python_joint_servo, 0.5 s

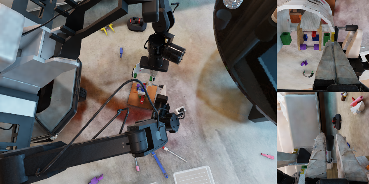R joints 18 137 -83 -63 55 47, 412 -13 195, 25 95 -17, -4 -17 -99, 13. L joints -46 117 -104 31 27 -107, 360 24 267, -1 -17 -99, 98 -21 2, 4. Camera 298 -308 987, 0 33 -94, 100 0 0
right.servo_j([0.316, 2.385, -1.450, -1.103, 0.962, 0.816])
right.gripper.move(0.013)
left.servo_j([-0.809, 2.042, -1.822, 0.536, 0.466, -1.861])
left.gripper.move(0.004)

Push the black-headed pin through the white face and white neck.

right.servo_j([0.328, 2.388, -1.389, -1.173, 0.942, 0.810])
right.gripper.move(0.009)
left.servo_j([-0.809, 2.042, -1.822, 0.541, 0.464, -1.861])
left.gripper.move(0.000)
